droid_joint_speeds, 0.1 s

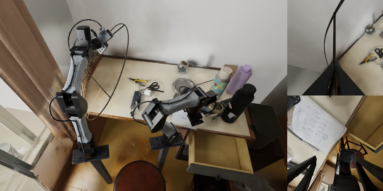R joints -73 59 53 -79 -7 7, 64 -373 133, 14 -5 -99, -98 -17 -13, 93. L joints -14 103 120 -35 22 45, 484 46 434, 77 -57 -27, -60 -53 -60, 6. Camera -388 -13 969, 62 -11 -78, -17 -98 0

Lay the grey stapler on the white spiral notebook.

[1.15, -0.02, 0.04, 0.04, 0.10, 0.67, 0.04, 0.00, 0.00, 0.00, 0.00, 0.00, 0.00, 1.00]
